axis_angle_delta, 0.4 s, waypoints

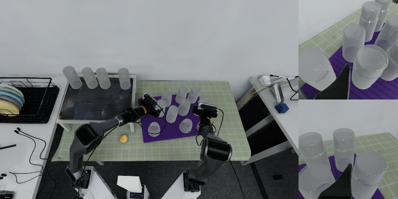R 410 -401 165, 90 -20 -38, -22 -98 0, 84. L 402 -101 168, 58 -61 -54, -72 -69 0, 79. Camera -114 -50 1084, 52 -1 -86, 2 -100 2

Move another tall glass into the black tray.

right position: 4.1 -0.6 -4.1; rotation: 0.02 -0.22 0.98 0.6; gripper: 8.4
left position: 2.9 -3.2 -4.2; rotation: 0.63 0.69 0.36 0.2; gripper: 7.9
